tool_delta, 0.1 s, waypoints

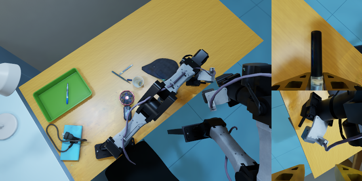R 322 607 181, -6 87 49, -43 -47 78, 32. L 324 855 276, 51 86 -8, -13 -1 -99, 11. Camera 868, -1 97 26, 100 1 0

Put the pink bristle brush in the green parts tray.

R500500500501500500500 L500499461501501500489
